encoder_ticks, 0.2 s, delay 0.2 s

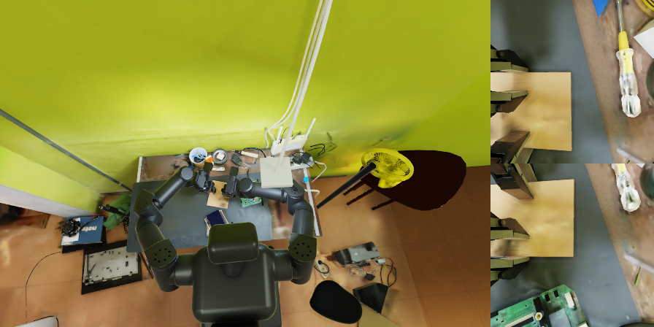R joints -62 -18 94 -82 -148 6 -63, 394 46 19, 4 16 -99, -21 -96 -17, 26. L joints -58 36 -75 -72 123 62 47, 418 148 19, -4 -15 -99, -21 -96 16, 27. Camera 13 -34 1352, 40 -2 -92, -5 -100 1
1347,1847,3121,1114,367,2121,1332,26,1391,2455,1199,1225,3443,2753,2588,27

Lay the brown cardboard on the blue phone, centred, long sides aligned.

1334,1832,3105,1069,355,2109,1305,24,1381,2470,1206,1192,3501,2758,2634,24
